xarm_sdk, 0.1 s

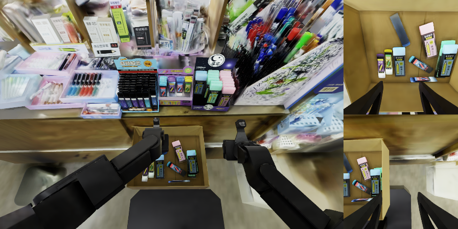R 412 -210 294, 46 1 -89, 0 -100 -1, 53. L 440 88 201, 7 -1 -100, 1 -100 1, 54. Base. Camera 218 25 882, 50 0 -86, 0 -100 0
right.set_servo_cartesian([412.4, -209.7, 294.1, -179.2, -27.7, -0.2])
right.set_gripper_position(454)
left.set_servo_cartesian([440.0, 87.9, 201.3, 179.5, -4.1, 0.8])
left.set_gripper_position(457)
base.move(0.0, 0.0, 0.0)

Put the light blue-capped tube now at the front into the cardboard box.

right.set_servo_cartesian([412.6, -209.5, 294.0, -179.2, -27.6, -0.2])
right.set_gripper_position(448)
left.set_servo_cartesian([437.0, 94.2, 198.9, 180.0, -3.8, 0.8])
left.set_gripper_position(456)
